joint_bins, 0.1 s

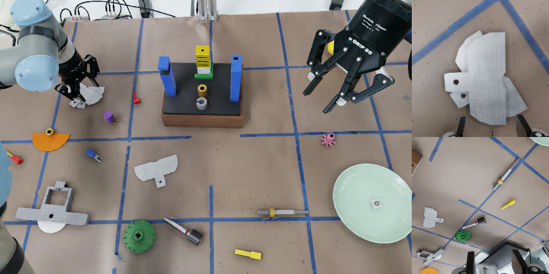R joints 82 -84 81 -63 -69 40, 455 -202 351, -35 42 -84, -80 -60 2, 43. L joints -79 -126 -87 -56 90 -45, 695 362 45, 0 0 -100, 83 -56 0, 57. Camera 177 -28 802, 42 4 -91, -1 -100 -5

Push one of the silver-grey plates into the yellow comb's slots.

128 128 128 128 128 128 124 128 128 128 128 128 128 163
